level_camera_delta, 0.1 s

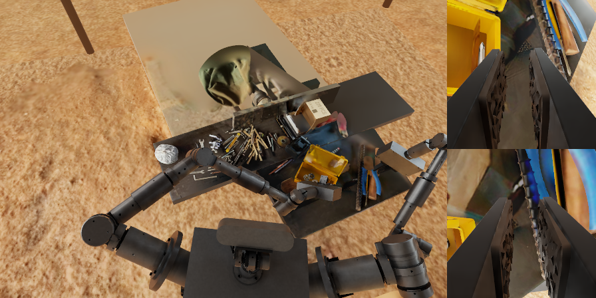R 669 1097 584, -23 96 14, 83 27 -49, 12. L 453 1116 509, 67 62 40, 74 -50 -45, 12. Camera 1240, 0 85 53, 100 0 0

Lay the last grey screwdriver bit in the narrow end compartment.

R502498500500500499499 L479504521501495502499
